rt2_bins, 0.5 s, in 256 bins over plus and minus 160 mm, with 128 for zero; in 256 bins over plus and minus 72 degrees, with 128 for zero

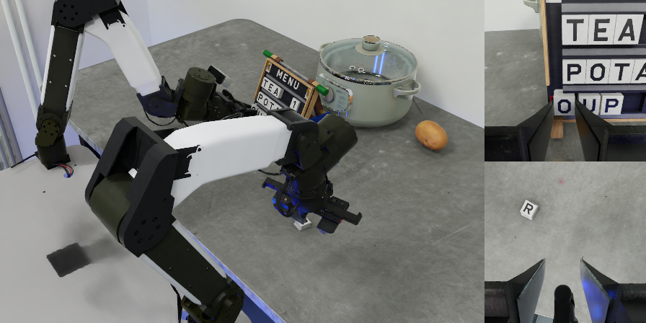R 236 -282 101, 32 10 -94, 29 -96 0, 37. L 418 106 67, 93 -10 -35, -10 -99 0, 22. Camera -263 -715 736, 49 62 -61, 78 -62 0

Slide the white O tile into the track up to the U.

0 128 128 128 128 128 128 147 129 128 128 128 128 128 149
